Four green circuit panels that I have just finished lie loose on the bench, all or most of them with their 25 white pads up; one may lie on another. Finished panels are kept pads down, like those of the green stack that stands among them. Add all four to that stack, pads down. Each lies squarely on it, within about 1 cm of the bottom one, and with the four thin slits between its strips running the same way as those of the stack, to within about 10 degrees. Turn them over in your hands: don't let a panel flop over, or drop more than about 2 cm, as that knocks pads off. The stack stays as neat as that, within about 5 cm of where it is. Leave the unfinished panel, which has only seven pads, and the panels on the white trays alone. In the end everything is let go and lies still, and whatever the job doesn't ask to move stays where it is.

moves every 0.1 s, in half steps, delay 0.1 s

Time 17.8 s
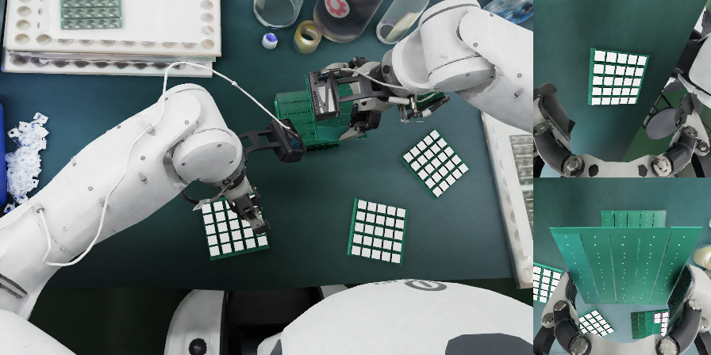C575 R553679324467594500482493598110e639613281 L518691284531594486536475410120e437630244

R486538523501500452490 L482556457523528541500
R488540519500502462490e397468528 L485554462517524533500e514496528
R493534510498502479490e434466517 L492540479508514520500e507486530
R499522510502500488490 L495526490503506509500
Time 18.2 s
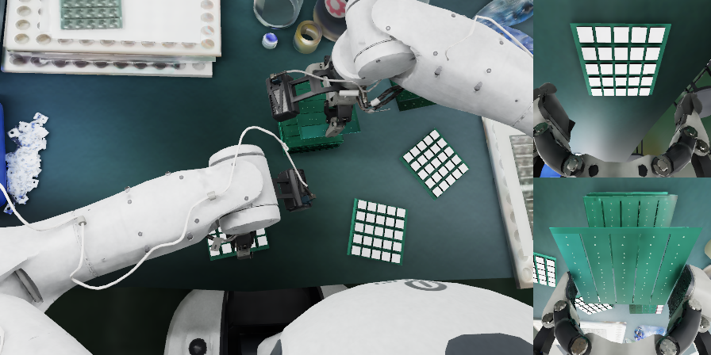C575 R550687327496600499481500598110e619609288 L513702276502600498523497403120e440631247

R503510505 L497512501
L498506499
Le498492506
Le496492505
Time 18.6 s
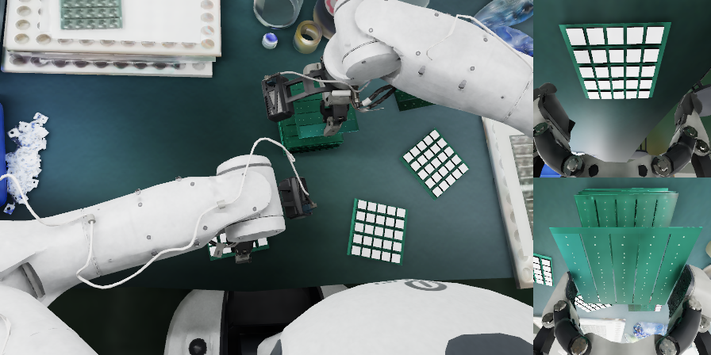C575 R551689328500600500481500598110e616607289 L513704275500600499521499402120e441631249

L496500505
L497500503
hold
hold
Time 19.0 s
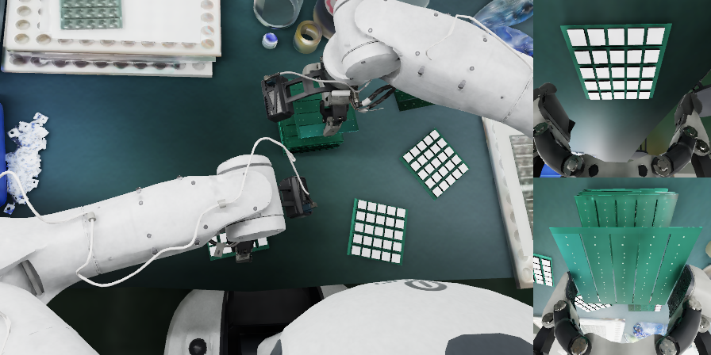C575 R551689328500600500481500598110e615607289 L513704276500600499522499402120e441630250

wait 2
R497510501 L499510502
R496522501 L499518504
R492534498 L501526504
R490540497500498500490e479502500 L504532501e504486520
R490542497e477502501 L504534501e505482525
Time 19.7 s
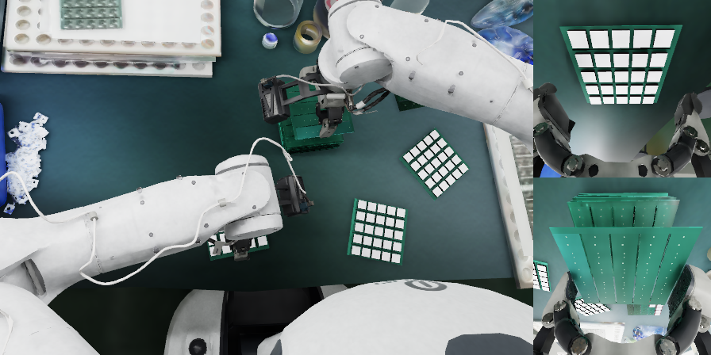C575 R549694329500600500481500598110e613609289 L513708276500600499522499403120e441630250

R494538500 L498530508
R496532501 L501526504
R499528497 L502522501
R501518498 L503514497e503488516
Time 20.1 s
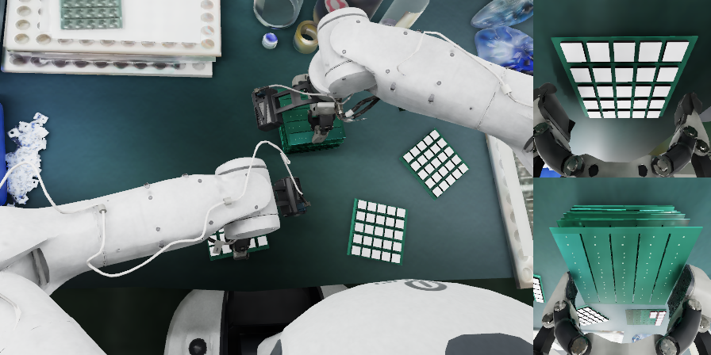C575 R548701329500600500481500598110e610610289 L513714278499600499522500403120e442629253

R501510498 L503508497e500482519
R498504499500498500514 L501502503502502501472
R498502499500498500512 L501500503502500501472
R498502499500500500510 L503500499501500498481
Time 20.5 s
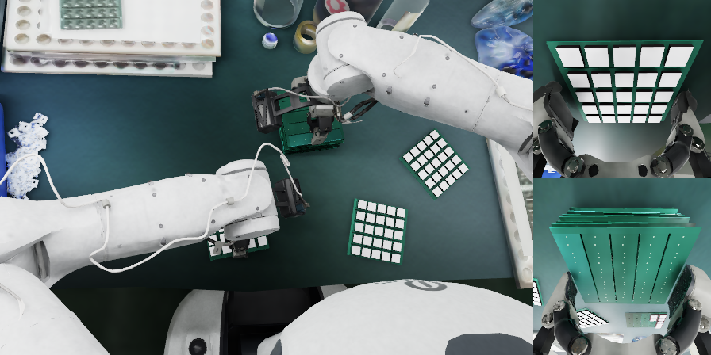C575 R548702329500600500480500598114e609611288 L513715278499600500522500402109e442627256

R501500498 L502504492498500499488e500494506
L502504492498502499488e500494506
L502502492498502499488
L502502492
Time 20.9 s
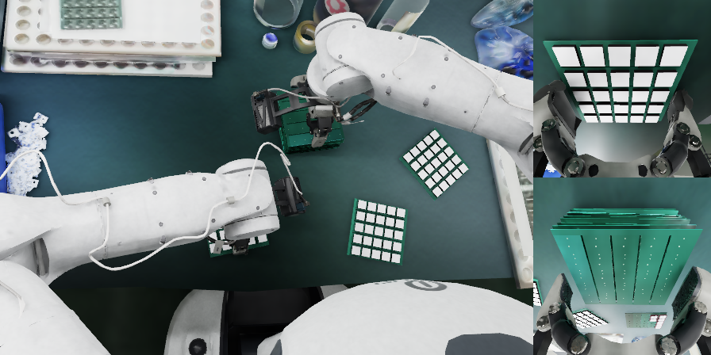C575 R548702328500600500480500598120e609611288 L513715278499600501522501403106e442626256

L502504492
L502504492
L502502492
R500492500 L502492492
R500484500497500501500 L504482493
R502458492489510509500 L512448502502502488490
R505436483482518515500 L520420509504502476490
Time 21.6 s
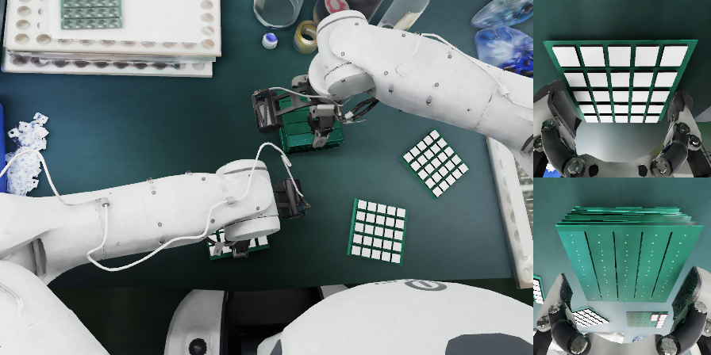C575 R548700327499600498481502598120e611610288 L513712277501600499522499402106e441624256

R512424475471532526500 L531404516506504460490e446442472
R514422463459542535500 L539402521508506450490e442442458
R520430462454548538500 L540408525511506447490
R518436457451550541500e591498477 L543416524510504442490
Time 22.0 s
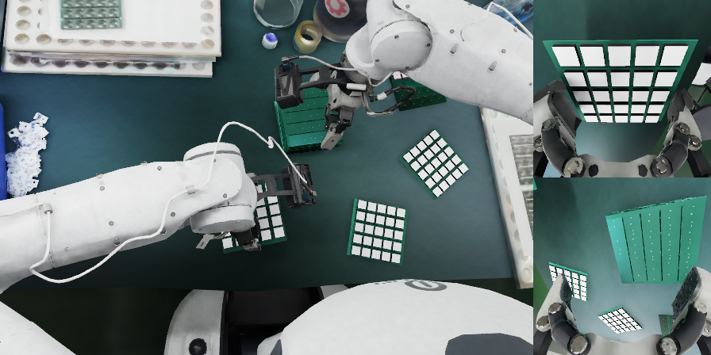C575 R550686320476594476503525597120e625608287 L520695280530595502518497402106e431615249

R519446454449552542500e594508467 L543426518508504442490
R523452455449550540500 L541434517508506442490
R520456452447550540500 L543440518506506441490
R516456449447552542500 L539444521506504443490
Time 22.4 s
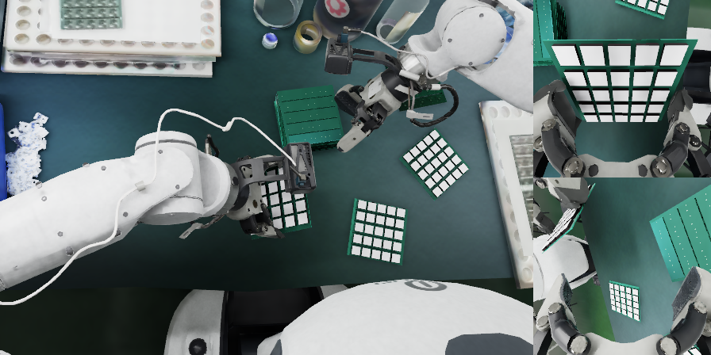C575 R553674310439569461522562575120e643610280 L531679284568573505512496401106e424610240

R516460449447552542500 L542446520506504441490
R517464447447552542500 L544448518506504441490
R513466447447552542500 L546454519506506441490e520554502
R511468447447550542500 L549454518506506441490e530568510
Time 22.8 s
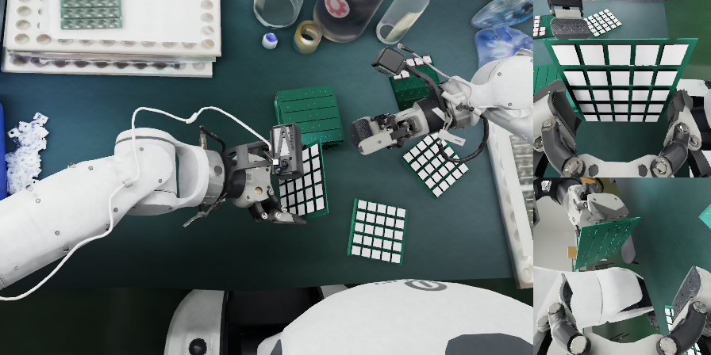C575 R555664301409531472519591537120e660616265 L540667288593537505507498400105e425613238

R503474453453542535500e547526418 L545464517504504449490
R495480456461534530500e532522433 L539472515503504457490
R488486471476522517500 L529484509502502473490
R487496481487510508500 L520494504500500487490
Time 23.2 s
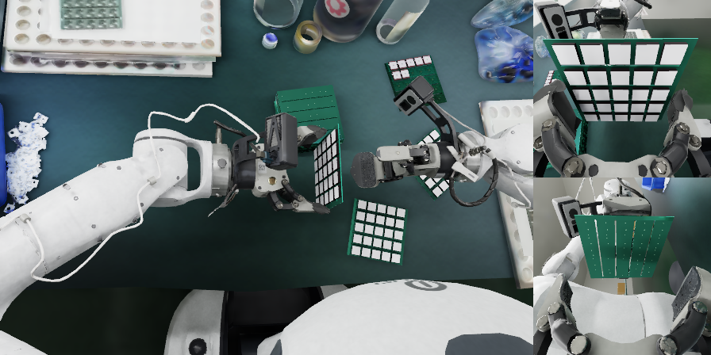C575 R555659293400503494503600504120e669620251 L548659291600504503503500400105e431624241

R489496494496504505500 L510496501
R496500499 L504496501
R498500499
hold
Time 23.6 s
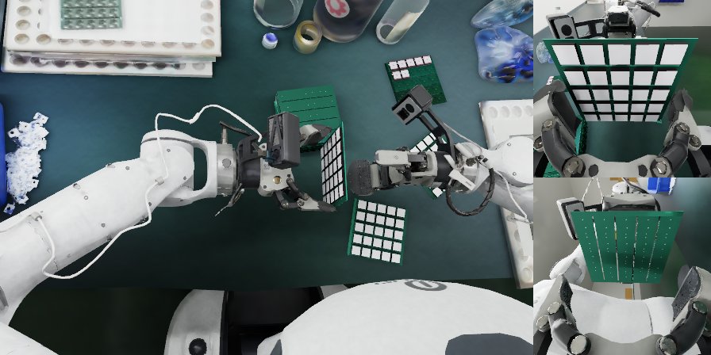C575 R554658292400500497500600501120e670621249 L550659292600501503503500400105e433626241

hold
R488500498
R477500499
R470502497
R464502495
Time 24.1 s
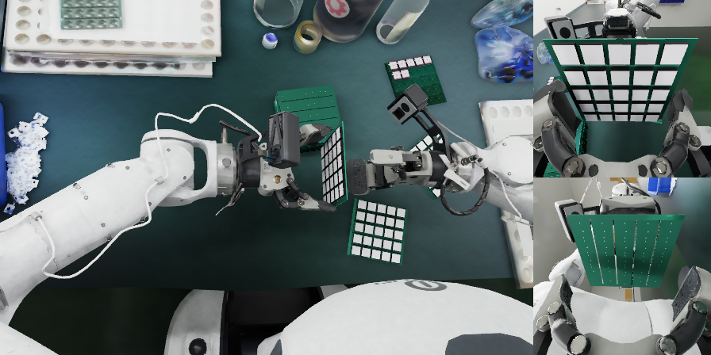C575 R551659292400500498500600501120e669622250 L550659292600501503503500400105e433626241

R466502495
R470500497
R480500496
R489500496
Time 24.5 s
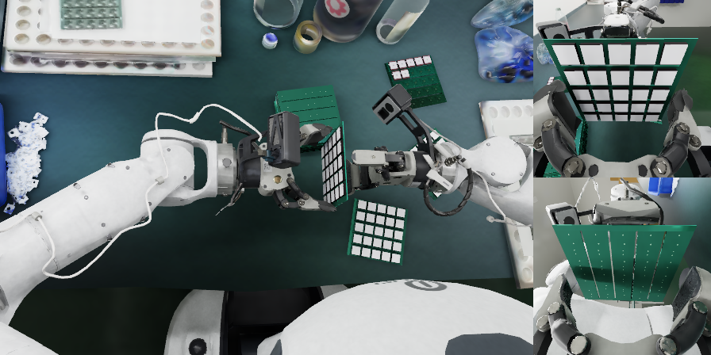C575 R545659292400500498500600501120e666624253 L550659292600501503503500400105e433626241

R494500498498500499472
R496500499498500499472
R498500499500500500481
R498500499500500500484
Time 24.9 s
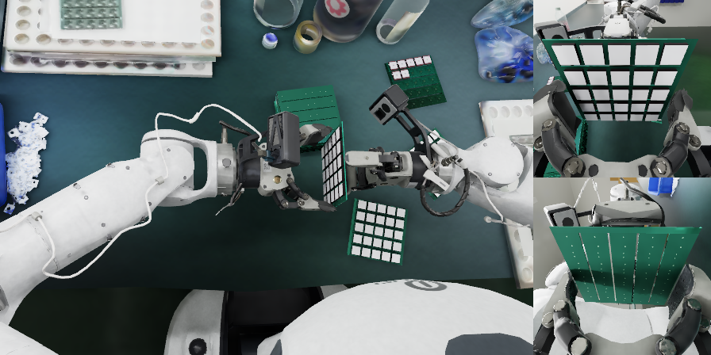C575 R544659292400500498500600500109e666625253 L550659292600501503503500400105e433626241

R498500499500500500484
R498500499500500500484
L501500498500500500517
R501500498 L501500498500500500517
R510500501499500497490 L496500499500500500513
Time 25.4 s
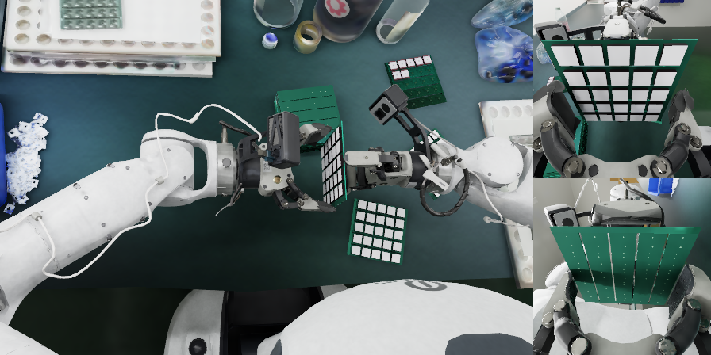C575 R544659292400500498500600500109e666624253 L550659292600501503503500400112e433626241

R520502504497502497490 L489502501
R529508520487514483490 L475502500
R536514532476526469490 L463504499
R529516547467536458490 L456506501
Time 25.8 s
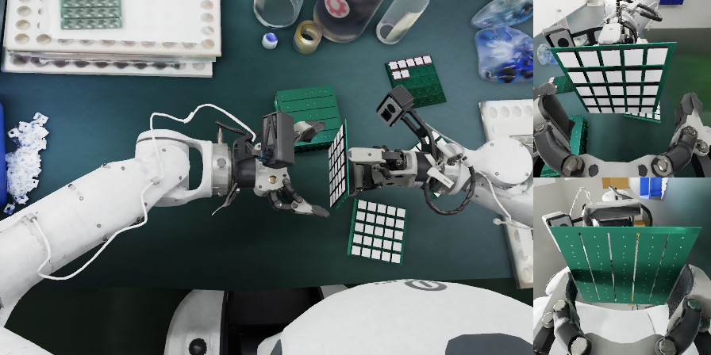C575 R548661294401509504509599492109e668622251 L547658291600500503503500400120e431625240

R518520554461542450490 L452506499
R505516556460544447490 L451506501
R498516558461544445490 L454506500
R489516555461542445490 L458506501
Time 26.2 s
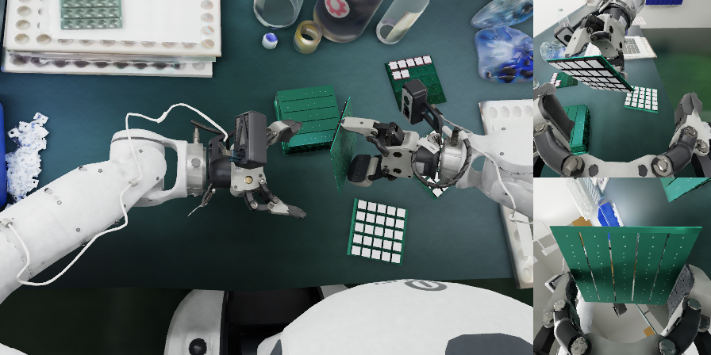C575 R552669305417551525537581455109e669617252 L538658291600500503503500400120e428621238

R482516557460542447490e418530591 L458504501
R479520558458544447490e391524606 L458504501
R480526563457546444490 L460506502
R480532563454546441490e343474616 L462506500
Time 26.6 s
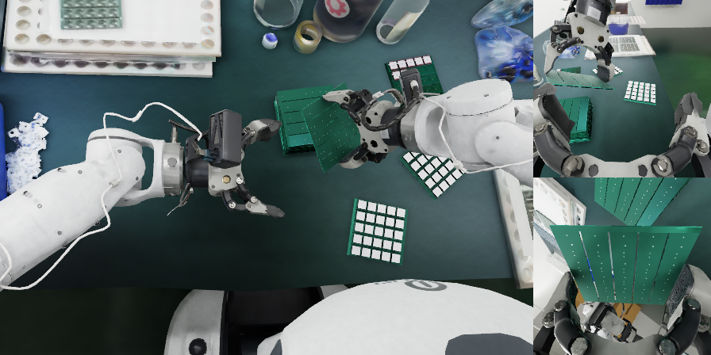C575 R551675315452584524542547422109e653620269 L530658291600500503503500400120e426618235

R480536563454548439490e324452605 L462506500
R480536557466538449490 L468506500
R486538550475530460490 L475506500
R495534530484520478490 L483504501
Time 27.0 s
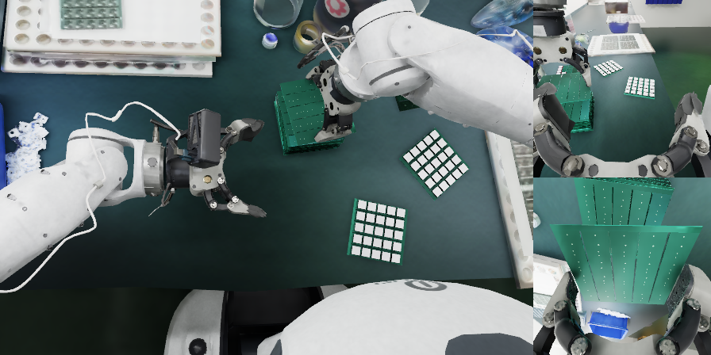C575 R547683325492600505527507404108e625614286 L524658291600500503503500400120e424616234

R497524516493510489490e455476511 L489504501
R502512507497504497490e485476508 L494504500e498490508
R504502508 L496504501e498490508
R503498505 L497504501
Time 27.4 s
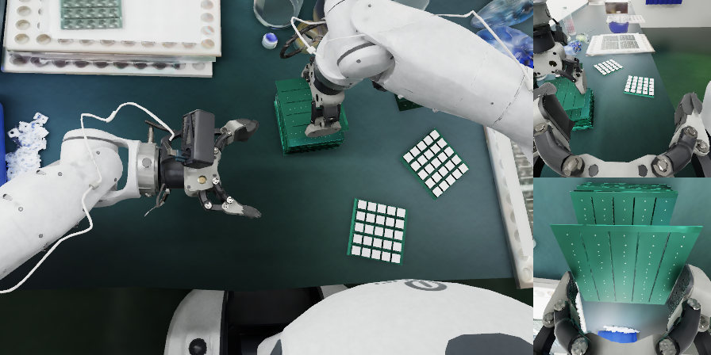C575 R546688328500600500521500402108e614611288 L523658291600500503503500400120e424615234

R501500503
hold
R501498503
R501498503
R501500503
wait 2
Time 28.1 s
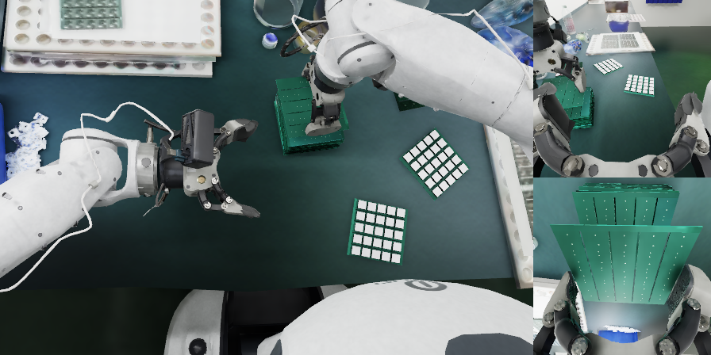C575 R546688328500600500521500402108e614611288 L523659291600500503503500400120e424614234

hold
R504514501
R506528502
R509542499
R509548499
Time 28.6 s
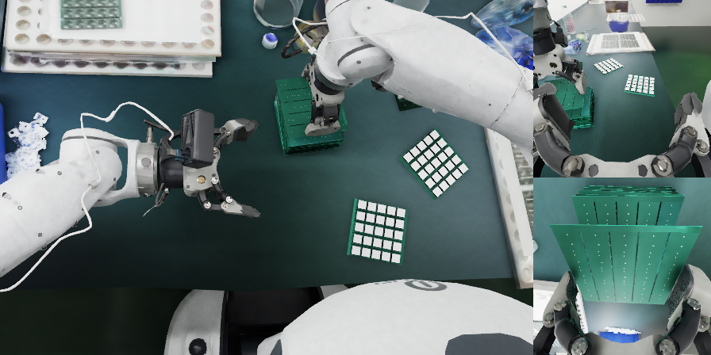C575 R547691329499600500521500402108e614612288 L523659291600500503503500400120e424614234

R507546498e492508498
R503542497e490506499
R501526498
R498514499
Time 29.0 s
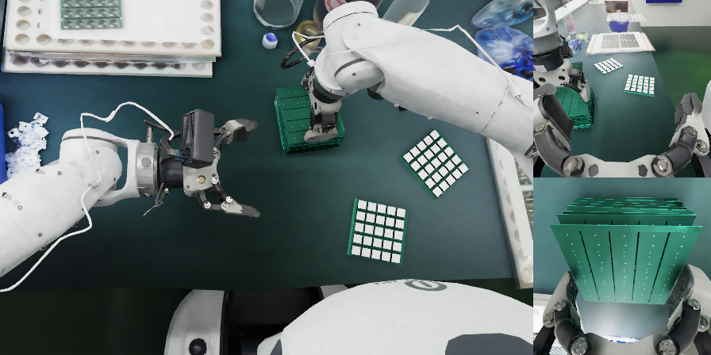C575 R548699329499600500520500402108e613614287 L523659291600500503503500400120e424614234

R499506497501498498514
R499504497501498498513
R497502497500498500511
R497502497
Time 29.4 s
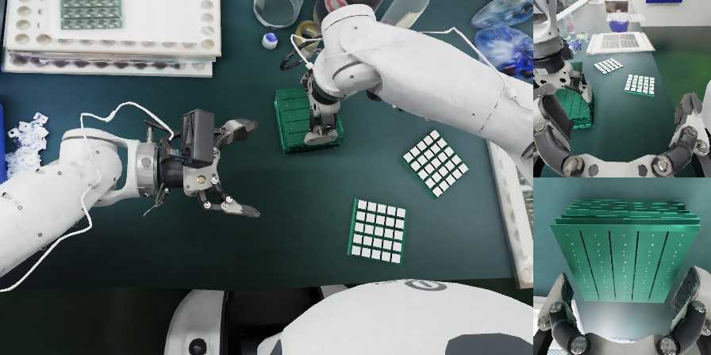C575 R548700329500600500520500402118e613615287 L523659291600500503503500400120e424614234

hold
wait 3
R500490500
R503480499
R525462495500512500500
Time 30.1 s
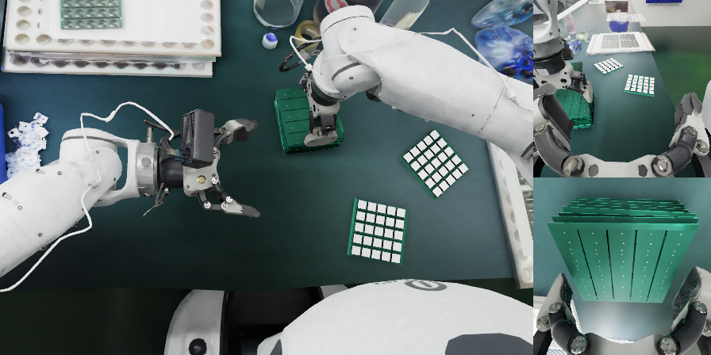C575 R548700328500600500521500402120e614615287 L523659291600500503503500400120e424614234

R551448493500524500500
R583456484500536500500
R603468479502544501500
R616486472500546500500
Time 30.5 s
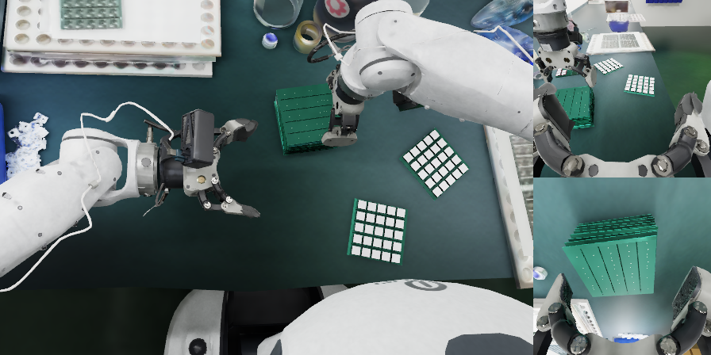C575 R560692325500600500501500400120e627611286 L523659291600500503503500400120e424614234

R616494472500548500500
R617504470500548500500
R617512468500548500500
R617518468499548502500
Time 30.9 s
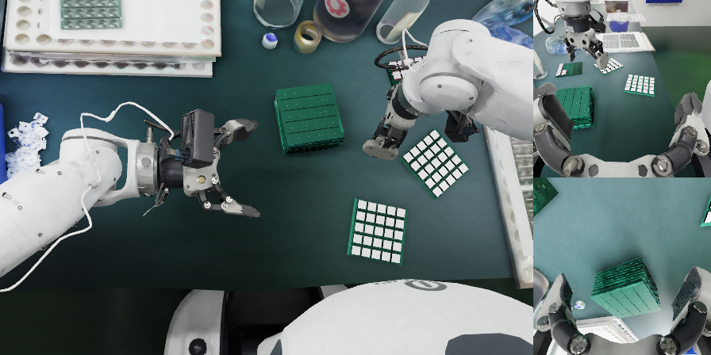C575 R583691320500600501467501405120e648610277 L523659291600500503503500400120e424614234

R617522470499548502500
R615530470498548499500
R610534470498548499500e562516425
R593540473498540499500e546520435
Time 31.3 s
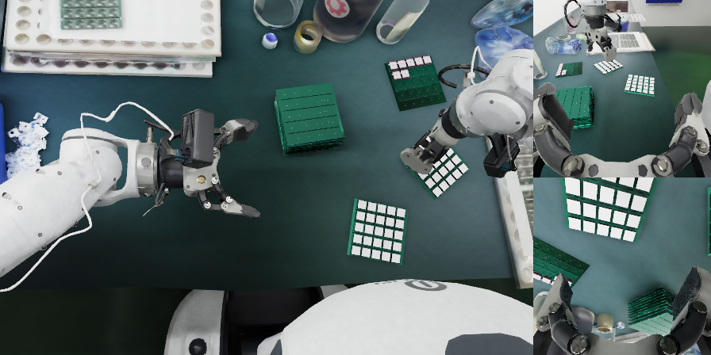C575 R606696314500600501438500422120e663611264 L523659291600500503503500400120e424614234

R577544476500532500500
R545534485499518502500
R525524493498510499500
R509512499
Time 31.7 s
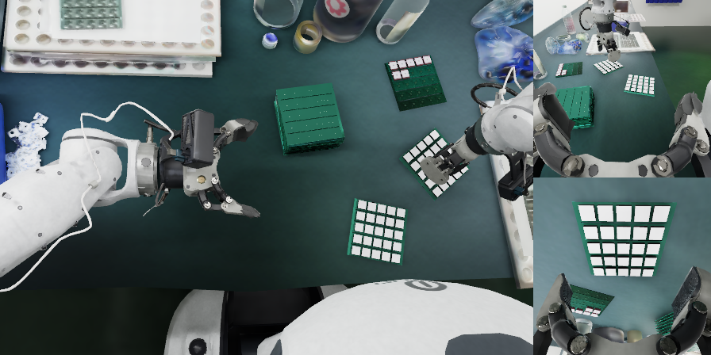C575 R618703311500600500424500435120e669613255 L523659291600500503503500400120e424614234

R503506499
hold
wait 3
R500512500
R500524500
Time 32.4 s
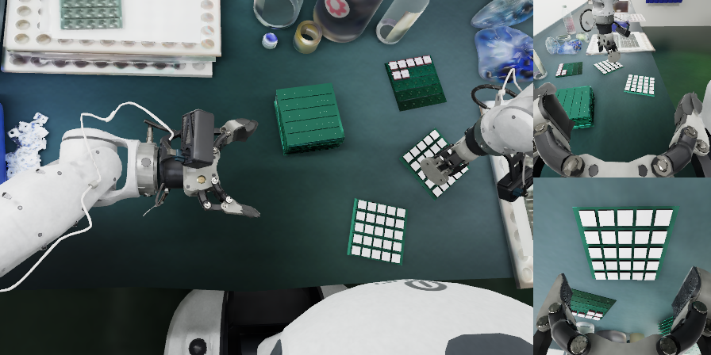C575 R619705311500600500424500436120e669614256 L523659291600500503503500400120e424614234

R501536498
R501542498
R501540498
R501536498e493528496
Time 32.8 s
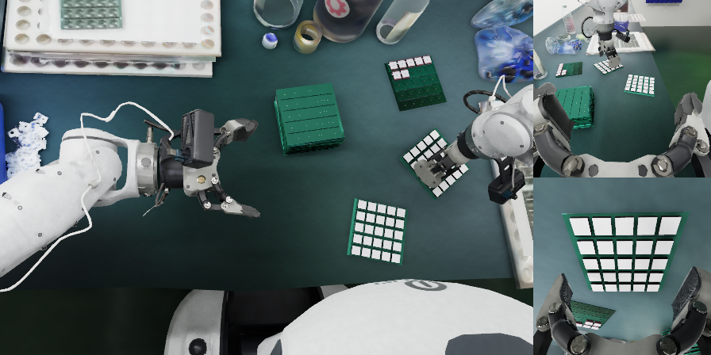C575 R619712311500600500423500436120e667616256 L523659291600500503503500400120e424614234

R501524498e494526492
R499514497
R500504500500500500472
R499500502502500501472
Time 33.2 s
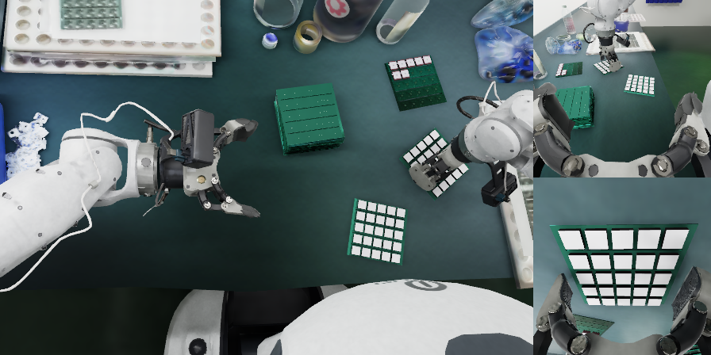C575 R619716310500600500423500436116e666620256 L523659291600500503503500400120e424614234

R499500502502500501481
R503500499500500500487
R503498499500500500487
R503498499500500500487
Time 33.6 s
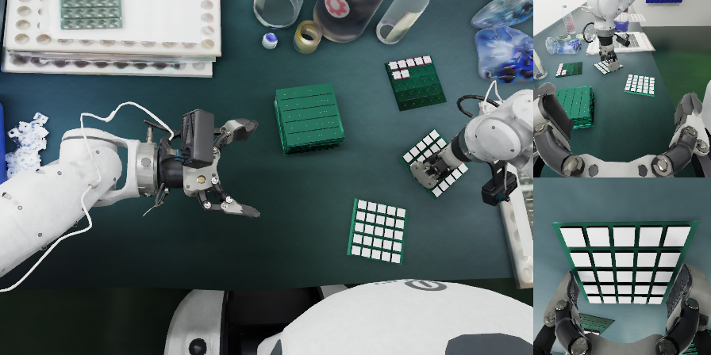C575 R619716311500600500423500436106e667619256 L523659291600500503503500400120e424614234

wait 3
R500488500
R498478499502498501490
R484450503511488504490 L501500504
R473428504520478509490 L504500508
R452416506536464513490 L508498513
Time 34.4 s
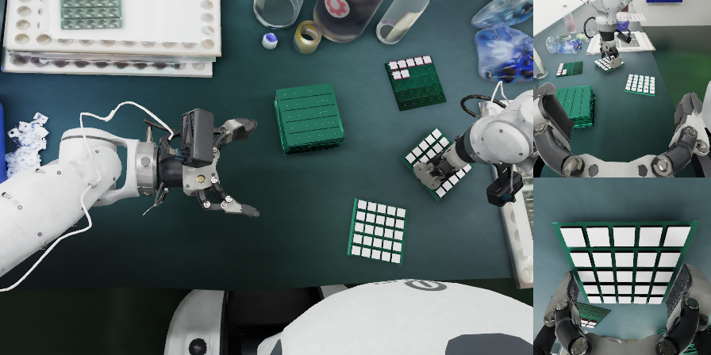C575 R617709310498600504427502431106e669617253 L522659291600501503503500400120e424614234

R439416506547456517490 L512498514
R427422498550450520490e535476436 L513498519
R427428498552448521490 L513498519
R427438493552446521490 L515496519e509500524
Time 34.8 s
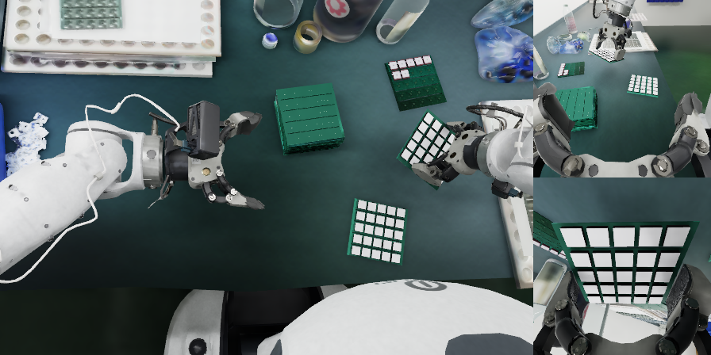C575 R604693312479592534452521415106e676611243 L524659294600501503503500400120e425616237

R427444493552446521490 L515496519e509498526
R428452489551446518490 L515498519
R428454489551446518490 L517500520
R427456491550446520490 L517500518
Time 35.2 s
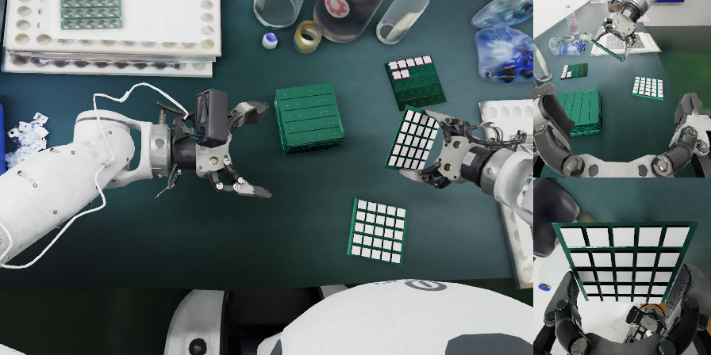C575 R588680312449568552482551416106e679608235 L527659298600501503503500400120e427616240

R428460496552446521490 L517498518
R427462498553446519490 L519498521
R424464495553446519490 L519496521
R423464498555446520490 L521496519
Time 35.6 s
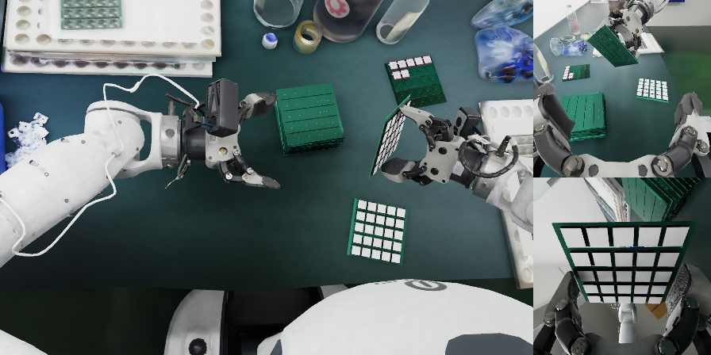C575 R572670311420538546502579439105e677611237 L530659302600501503503500400120e429618244

R423466498555446520490 L523498520e514500528
R422466500553446519490e451562560 L525498521e516498530
R424464503553446519490e441564565 L526498519
R431468507544456518490 L529498515
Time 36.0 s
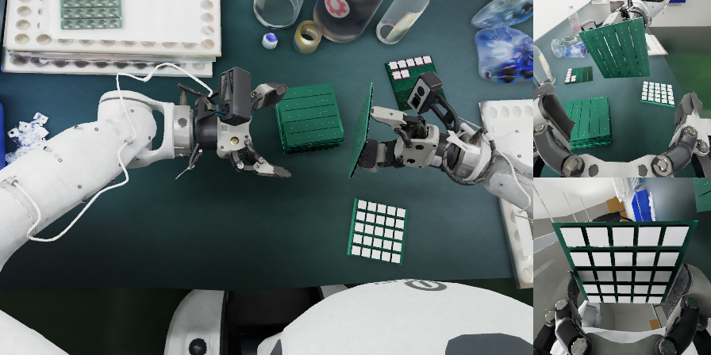C575 R556662309402512519507597476105e670621248 L535659306600501503503500400120e432619248

R439476506537464516490 L531498514
R458484506524478510490 L527498509
R475492507513490504490 L522498505
R490496505506496502490 L512500502
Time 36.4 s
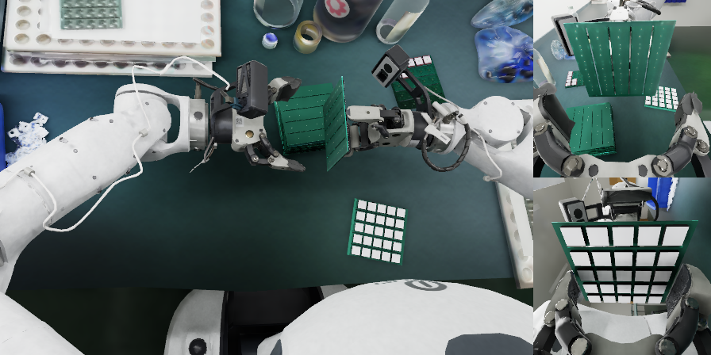C575 R545658308400500498500600499105e660628258 L540659309600501503503500400120e434620251

R497496503 L506498502
R499496504
R499496504
R499496504
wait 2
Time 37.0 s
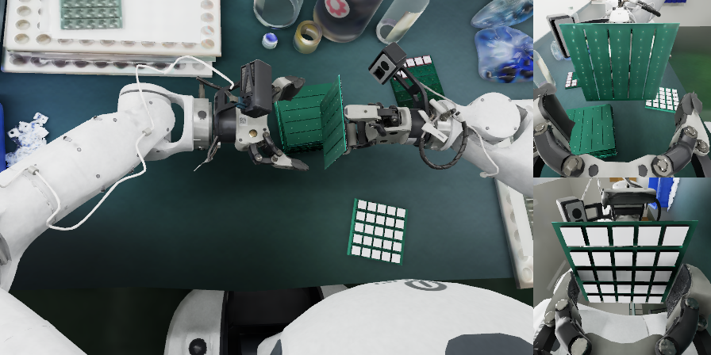C575 R545658309400500497500600501105e659628259 L541659309600501503503500400120e435621252

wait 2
L510498501
L520496502
L530494503
L535492503503500499500
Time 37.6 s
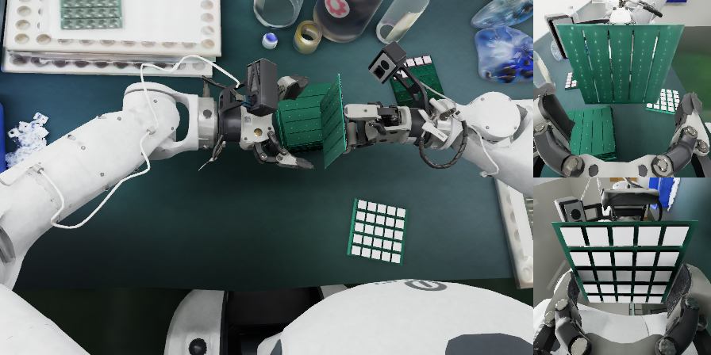C575 R544658309400500497500600501105e659628259 L543659309600501503503500400120e436621253

L534492500
L530494499
L520496498
L513496498
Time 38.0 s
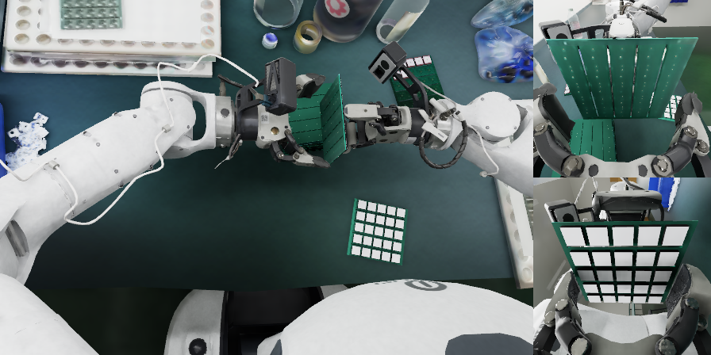C575 R544658309400500497500600501105e659628259 L549658310600501504504501400120e438622255

L506498500502500501472
L504498499502502501472
L501498498500502500482
L501498498500500500484
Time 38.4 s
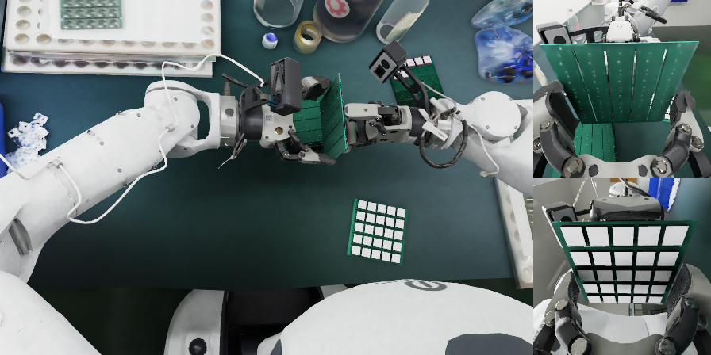C575 R545658309400500497500600501105e659628259 L550657310600501503503501400109e439623255

L501498498500500500484
L501498498500500500484e500492506
hold
hold
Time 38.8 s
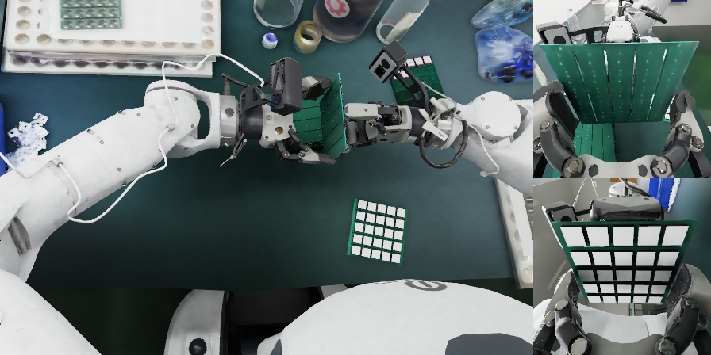C575 R545658309400500497500600501105e659628259 L550657310600501503503501400109e439622256

hold
hold
R501502498500500500516
R503502499500500500516
